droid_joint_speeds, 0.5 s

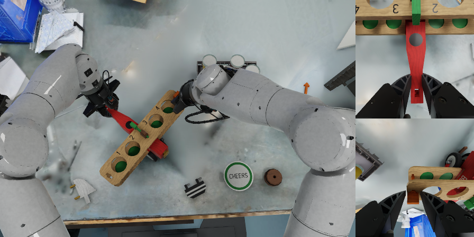R joints 34 -76 -61 -90 -54 -20 -9, 520 -12 154, 31 38 -87, -77 64 1, 35. L joints -21 -67 59 -60 -48 -30 -65, 489 209 105, -17 -19 -97, -76 65 1, 24. Camera 120 6 1026, 34 -2 -94, -5 -100 0

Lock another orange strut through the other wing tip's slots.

[0.11, 0.05, -0.01, -0.08, 0.00, -0.03, -0.02, 0.61, 0.00, 0.00, 0.00, 0.00, 0.00, 0.00, 0.00, 1.00]
